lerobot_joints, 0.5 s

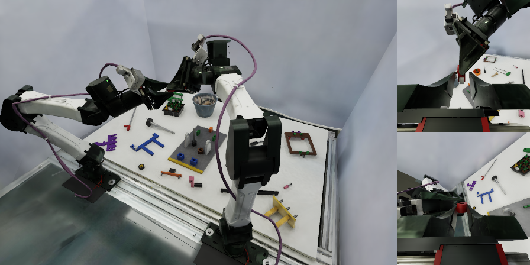R joints 37 88 92 -24 -48 24, 245 49 365, 5 97 -23, 77 -19 -62, 25. L joints -62 49 36 31 -23 31, 226 62 361, 76 -59 29, -47 -80 -39, 39. Camera -290 -340 692, 68 37 -63, 47 -88 -1
{"right_j1.pos": 36.7, "right_j2.pos": 88.1, "right_j3.pos": 91.8, "right_j4.pos": -23.7, "right_j5.pos": -48.2, "right_j6.pos": 23.8, "right_grip.pos": 29, "left_j1.pos": -62.1, "left_j2.pos": 48.8, "left_j3.pos": 36.1, "left_j4.pos": 31.1, "left_j5.pos": -22.7, "left_j6.pos": 31.4, "left_grip.pos": 44}

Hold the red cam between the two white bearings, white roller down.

{"right_j1.pos": 36.5, "right_j2.pos": 88.1, "right_j3.pos": 91.9, "right_j4.pos": -23.1, "right_j5.pos": -49.9, "right_j6.pos": 23.6, "right_grip.pos": 0, "left_j1.pos": -62.1, "left_j2.pos": 48.8, "left_j3.pos": 36.0, "left_j4.pos": 30.2, "left_j5.pos": -23.0, "left_j6.pos": 31.3, "left_grip.pos": 44}
